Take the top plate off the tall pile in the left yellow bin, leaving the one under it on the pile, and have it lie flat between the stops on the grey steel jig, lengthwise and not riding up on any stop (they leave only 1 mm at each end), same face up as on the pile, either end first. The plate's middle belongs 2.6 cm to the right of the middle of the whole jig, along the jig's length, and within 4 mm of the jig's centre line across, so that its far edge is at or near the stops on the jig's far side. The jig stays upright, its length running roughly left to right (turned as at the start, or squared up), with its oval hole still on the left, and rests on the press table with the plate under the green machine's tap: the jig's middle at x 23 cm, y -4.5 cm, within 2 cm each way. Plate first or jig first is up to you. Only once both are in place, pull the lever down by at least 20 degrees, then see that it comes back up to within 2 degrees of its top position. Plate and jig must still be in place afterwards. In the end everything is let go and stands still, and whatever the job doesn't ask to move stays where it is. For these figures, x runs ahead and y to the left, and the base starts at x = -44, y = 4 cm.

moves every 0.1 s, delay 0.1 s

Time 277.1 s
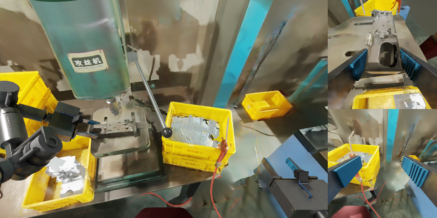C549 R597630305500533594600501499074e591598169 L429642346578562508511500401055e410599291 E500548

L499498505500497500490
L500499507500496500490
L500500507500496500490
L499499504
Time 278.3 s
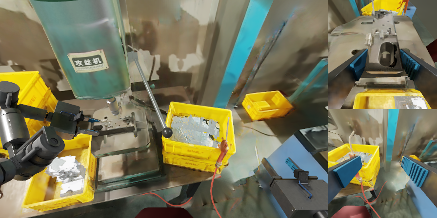C549 R597630305500533594600501499074e591598169 L429643350577562514518500402055e412599291 E500548

L499499504
L499500503500498500490
L500500503
L500500503500498499490
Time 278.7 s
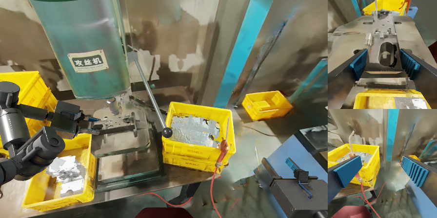C549 R597630305500533594600501499074e591598169 L429643351577562516520500402055e413599291 E500548

L499500503
L500500503500498500490
L500500504
L500500504499498500490e497503498
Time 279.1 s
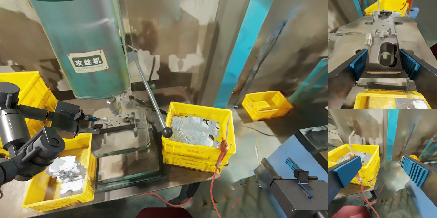C549 R597630305500533594600501499074e591598169 L429643352577562518522500403055e413599291 E500548

L500500503e498504497
hold
hold
hold
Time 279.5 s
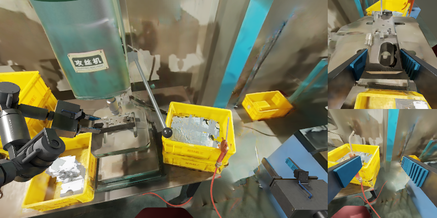C549 R597630305500533594600501499074e591598169 L429643353576562518523500403055e412600291 E500548

hold
L500500501500499500514
L500500501500499500512
hold
hold
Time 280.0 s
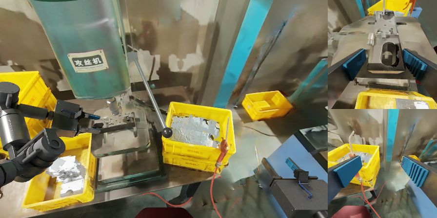C549 R597630305500533594600501499074e591598169 L429642353576562520525501403067e412600291 E500548

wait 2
L497495499
L494490498
L494488498
L494488499
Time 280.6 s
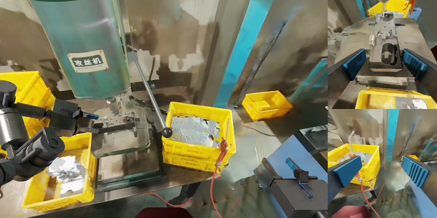C549 R597630305500533594600501499074e591598169 L428640353576562520525500403067e412599291 E500548

L493488499
L493488498
L494487498
L494488498
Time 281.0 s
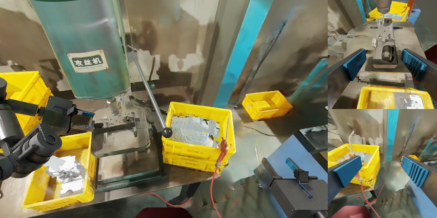C549 R597630305500533594600501499074e591598169 L425635352576562520525500403067e411597293 E500548

L496492499
L498497500
hold
hold
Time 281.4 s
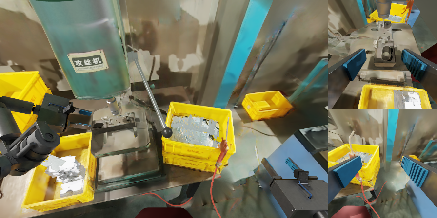C549 R597630305500533594600501499074e591598169 L423632352576562520525501403067e409596293 E500548

hold
L498500501501501501500e497500500
L493502502503504503500e490501499
L486505502505507506500e480502498
L480508501507510508500e472503496
L475511498507513510500e465502494
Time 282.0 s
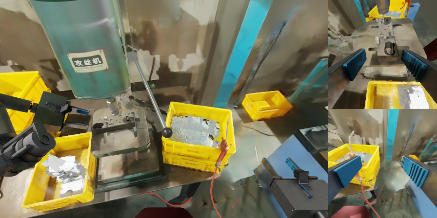C549 R597630305500533594600501499074e591598169 L419633353573566518517508402067e403596293 E500548

L472516493506515511500e460500492
L469521486504517511500e456497489
L467525479501517510500e455494487
L465528473499516509500e456492486
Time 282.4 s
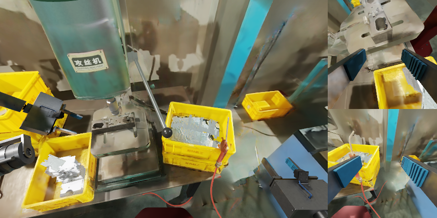C549 R597630305500533594600501499074e591598169 L406640349565575507491517402067e386596289 E500548

L462530467496514508500e459490484
L461530462494511506500e462488484
L462526461494508505500e466487484
L464523463493506505500e472487486
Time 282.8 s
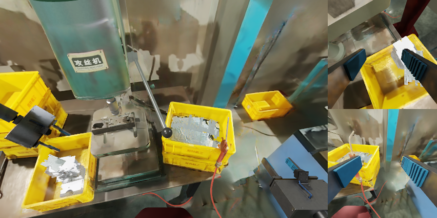C549 R597630305500533594600501499074e591598169 L390653335557582490470510405067e369591283 E500548

L468518467493504504500e479487490
L476512475495502502500e485491492
L486507485e491495494
L495503495e496499497
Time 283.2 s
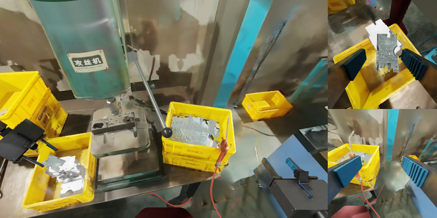C549 R597630305500533594600501499074e591598169 L378660322553583481465500406067e360587279 E500548

L499501499
hold
hold
hold
L500501500500501501492
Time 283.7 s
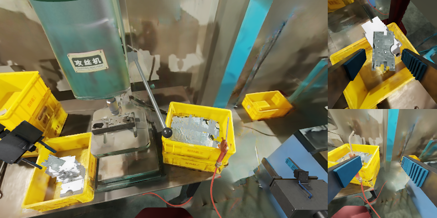C549 R597630305500533594600501499074e591598169 L377661321552583480465500406067e360587278 E500548

L500502500500501501492
L500503500
L500503500
L500502500
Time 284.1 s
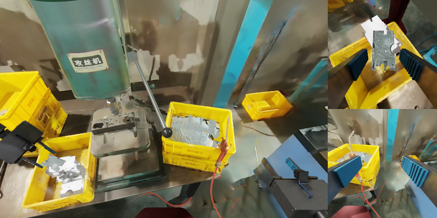C549 R597630305500533594600501499074e591598169 L377661321552583480465500406060e360587278 E500548

L500502500
L500503500
L500503500
L500502500
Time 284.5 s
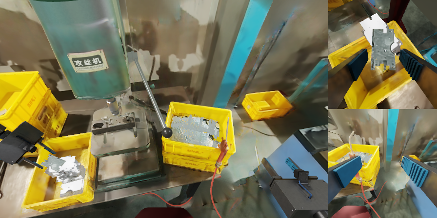C549 R597630305500533594600501499074e591598169 L377662321552583480465500406060e360587278 E500548

L500502500
L500502500
L500503500
L500503500
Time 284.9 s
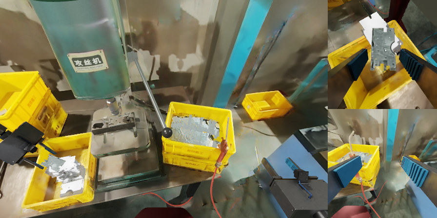C549 R597630305500533594600501499074e591598169 L377663321552583480465500406060e360587279 E500548

hold
hold
hold
hold
hold
L500501500
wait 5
L500500500500501500486
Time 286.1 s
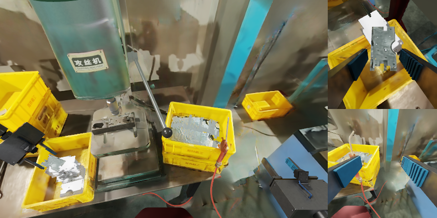C549 R597630305500533594600501499074e591598169 L377664321552583480464500407060e361587279 E500548

L500500500500501500486
hold
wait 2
L500500500500500500507
hold
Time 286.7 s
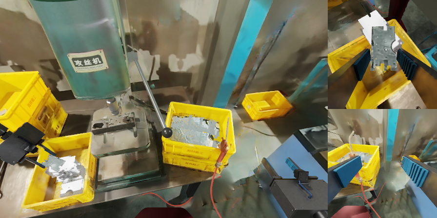C549 R597630305500533594600501499074e591598169 L377664321551583480464500407050e361587279 E500548

hold
hold
L500495500
L500490500
L503494500500492500500
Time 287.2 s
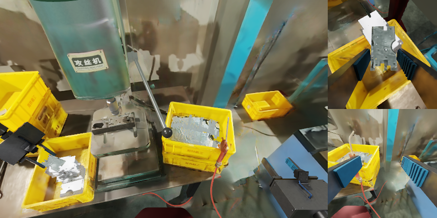C549 R597630305500533594600501499074e591598169 L377663321551583480464500407050e360588278 E500548

L506498500500485500500
L507500498500484500500
L507501499500484500500
L507501498500484499500
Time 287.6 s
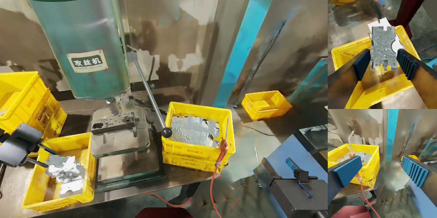C549 R597630305500533594600501499074e591598169 L380662322554583491484499401050e356593268 E500548

L507501498500484500500
L507501498500485500500
L507501499500486500500
L504501499500490500500
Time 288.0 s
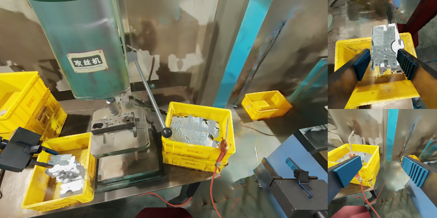C549 R597630305500533594600501499074e591598169 L384662321555583504508500400050e355599257 E500548

L501504498500497500500
L500505499
L500505500
L500504500
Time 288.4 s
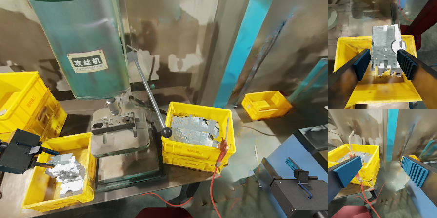C549 R597630305500533594600501499074e591598169 L384663321555583508514500401050e355600253 E500548

L500502500500500500514
L500500500500500500509
hold
hold
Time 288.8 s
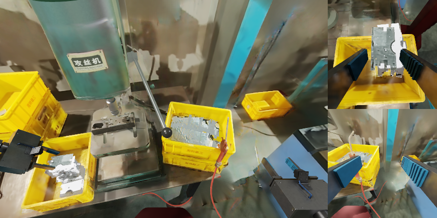C549 R597630305500533594600501499074e591598169 L384663322555583508514500401060e355601253 E500548

hold
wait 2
L502495500
L503490501
L501492501501500493500
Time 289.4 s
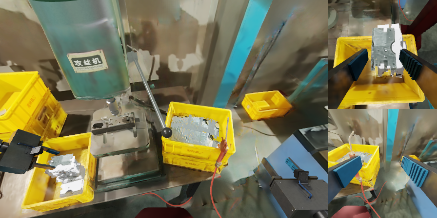C549 R597630305500533594600501499074e591598169 L384663322555583508514500401059e355600253 E500548

L499496500502499485500
L499497501503499483500
L500498501503500484500
L499498501502500484500
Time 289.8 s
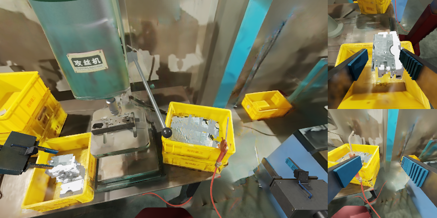C549 R597630305500533594600501499074e591598169 L384661321570571510514500401059e355600256 E500548

L499498500502499483500
L501497501501499491500
L501498502
hold
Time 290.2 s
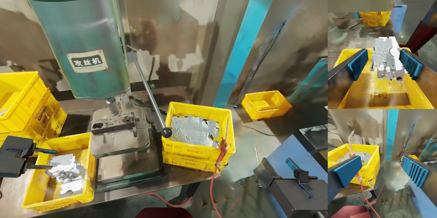C549 R597630305500533594600501499074e591598169 L383660321581557512515500401059e357597263 E500548

hold
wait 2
L500502500
L500503500
L500503500
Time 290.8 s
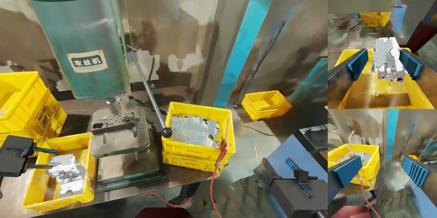C549 R597630305500533594600501499074e591598169 L384660322581557512515500401059e357597264 E500548

L500503500
L501502500
L501502500
L500502500
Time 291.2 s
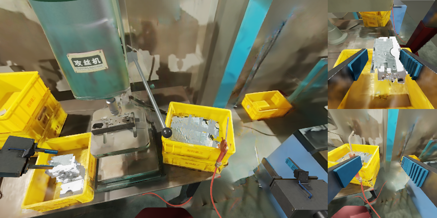C549 R597630305500533594600501499074e591598169 L384661322581557512515500401059e357597265 E500548

L500502500
L500502500
L500502500
L500502500
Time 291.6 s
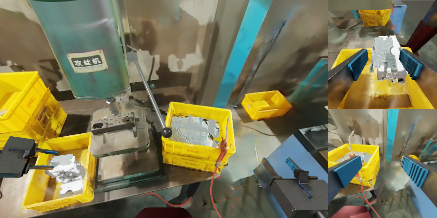C549 R597630305500533594600501499074e591598169 L384662322581557512515500401059e357597265 E500548

L500502500
L500502500
L500502501
L501502500
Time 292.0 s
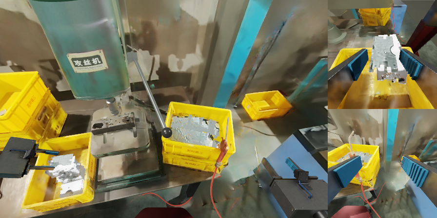C549 R597630305500533594600501499074e591598169 L384663322581557512515500401059e358596266 E500548

hold
hold
hold
hold
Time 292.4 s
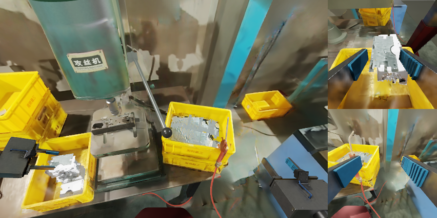C549 R597630305500533594600501499074e591598169 L384663322582557512515500401059e358596266 E500548

L500500500501500500487
L500500500501500500487
L500500500500500500495
hold
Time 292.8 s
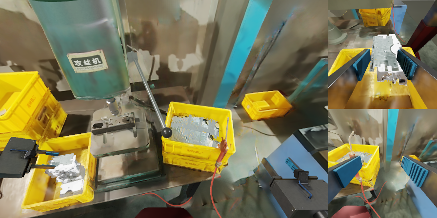C549 R597630305500533594600501499074e591598169 L384663322582556513515500401050e358597266 E500548

hold
hold
L499500500500500500506
hold
hold
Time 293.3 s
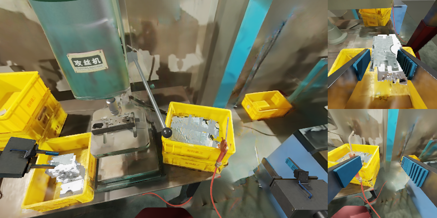C549 R597630305500533594600501499074e591598169 L384663322582556513515500401050e358596266 E500548

hold
L503494504500501499500e502499504
L511480515500503499500e507500511
L518462527501504500500e514501516
L520448534502503501500e519501521
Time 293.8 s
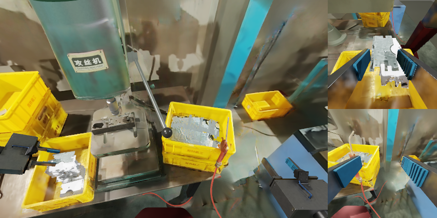C549 R597630305500533594600501499074e591598169 L387658325582557510512499401050e361596270 E500548

L515443535501500503500e522497526
L509443533500496505500e524493529
L503448528499493505500e523491527
L500459520499493504500e518490522
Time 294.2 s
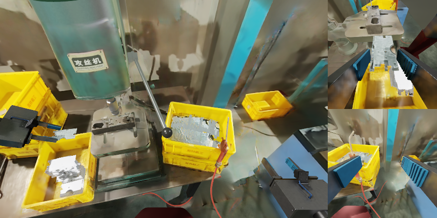C549 R597630305500533594600501499074e591598169 L393634340578561512515500401050e369595280 E500548

L500475511499495502500e511494513
L501490504e505498505
L500498501
hold
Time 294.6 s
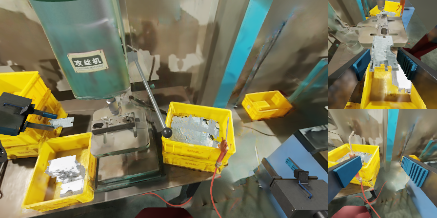C549 R597630305500533594600501499074e591598169 L393625344576563516521500402050e374593285 E500548

hold
hold
L511504503e508506501
L537515511499501502500e526516504
L566522517e545525505
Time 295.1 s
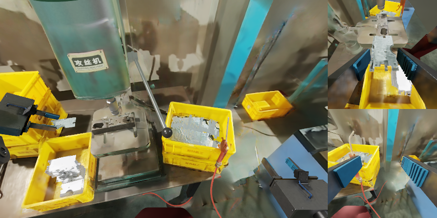C549 R597630305500533594600501499074e591598169 L397627345575564516521499402050e378595285 E500548

L582519517e555528502
L579511513502500499500e553523499
L553504507e536514497
L522501502e514504499
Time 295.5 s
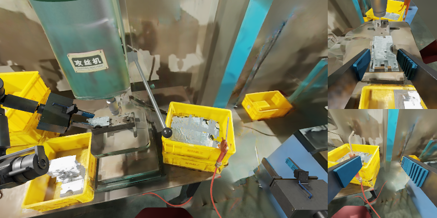C549 R597630305500533594600501499074e591598169 L428633351575564515520500402050e397604286 E500548

L503500501
hold
hold
hold
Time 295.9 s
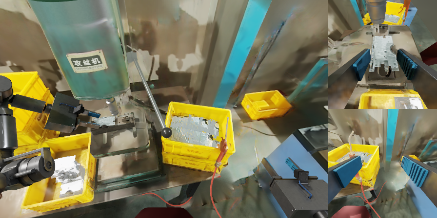C549 R597630305500533594600501499074e591598169 L432633352575564516520501402050e400605286 E500548

hold
L506501502500500499500
L511502504
L513502504
L512503504
L511502504
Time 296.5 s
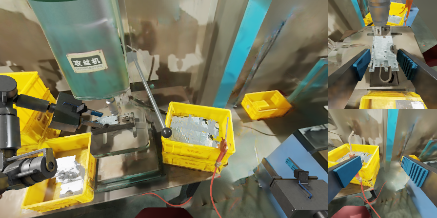C549 R597630305500533594600501499074e591598169 L435634354575563517521501402050e402605286 E500548

L508501503
L508502502
L508502502
L508502502
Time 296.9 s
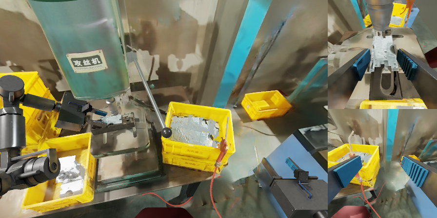C549 R597630305500533594600501499074e591598169 L439635355576563517521501402050e404605286 E500548

L507502502
L506502501
L505502501
L505501501
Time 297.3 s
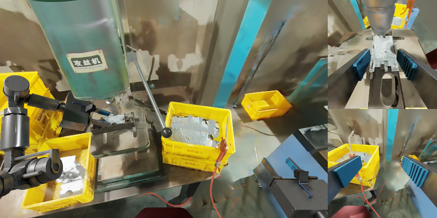C549 R597630305500533594600501499074e591598169 L442635356576563517521501402050e406605286 E500548

L505501501
L504501501
L503501501
L503500502
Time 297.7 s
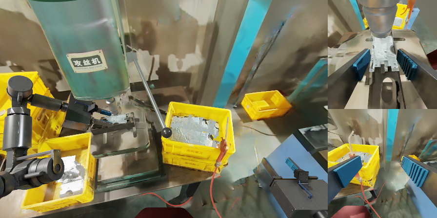C549 R597630305500533594600501499074e591598169 L443636356576563517521501402050e407606286 E500548

L502500502
L502500502
L502500502
L502500502
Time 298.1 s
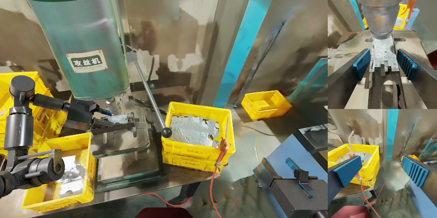C549 R597630305500533594600501499074e591598169 L444636357576563516520501402050e407605287 E500548

L502500502
L502500502
L501500502
L501500501
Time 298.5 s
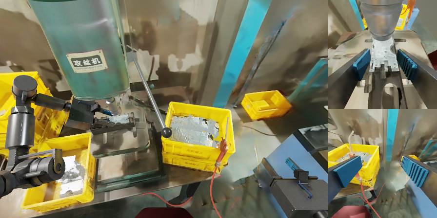C549 R597630305500533594600501499074e591598169 L445637357576563516520500402050e407605287 E500548

L500501501500499498500
L500502501500499496500
L500502501501500496500
L500501501501500496500
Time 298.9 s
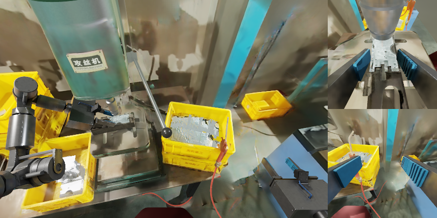C549 R597630305500533594600501499074e591598169 L446638357578561516520500402050e407605286 E500548

L500501500501500496500
hold
hold
hold
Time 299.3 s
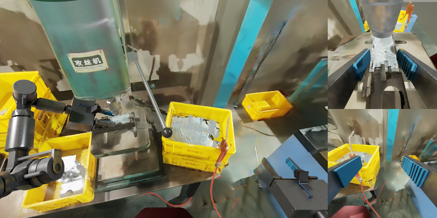C549 R597630305500533594600501499074e591598169 L446638357580557517520500402050e407606286 E500548

hold
hold
L499500500500500500514
L500500500500500500513
hold
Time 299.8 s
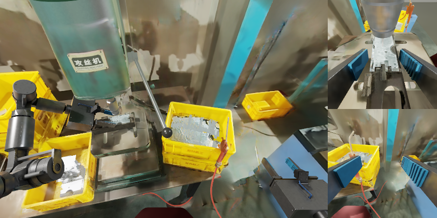C549 R597630305500533594600501499074e591598169 L446638357580557517520500402061e407606286 E500548

hold
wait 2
L495497499
L490493498
L488492498
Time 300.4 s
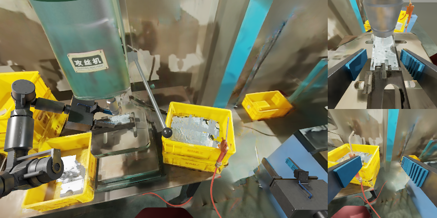C549 R597630305500533594600501499074e591598169 L445637357580557517520500402063e406606286 E500548

L489492498
L489492498
L489492497
L489493497
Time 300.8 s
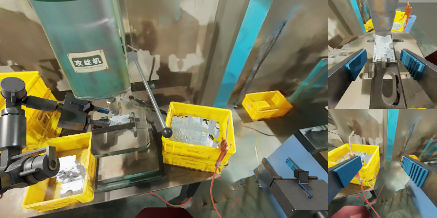C549 R597630305500533594600501499074e591598169 L440634356580557517520500402063e403605287 E500548

L489493498
L493495499
L497498500
hold
